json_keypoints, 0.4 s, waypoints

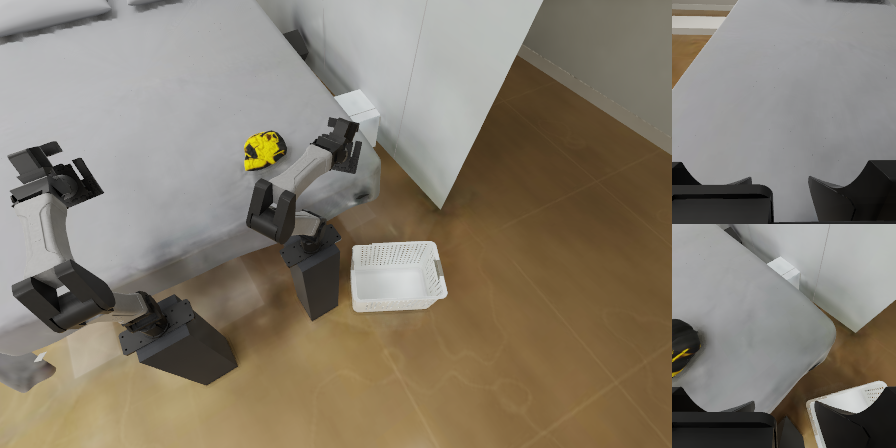R 149 -446 117, 53 -43 -73, -68 -73 -7, 74. L 339 252 223, 76 1 -65, 1 -100 1, 72. Camera -477 -45 962, 44 -28 -85, -53 -85 1
{"right": {"points": [85.1, -393.9, 204.2, 181.3, -411.8, 120.3, 117.1, -480.2, 114.0]}, "left": {"points": [247.7, 250.9, 300.5, 339.8, 205.4, 223.1, 338.6, 297.9, 222.6]}}

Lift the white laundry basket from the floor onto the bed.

{"right": {"points": [-12.4, -433.6, 105.8, 67.6, -478.1, 15.1, -17.8, -516.5, 7.3]}, "left": {"points": [247.7, 250.9, 300.4, 339.8, 205.4, 223.0, 338.6, 297.9, 222.5]}}
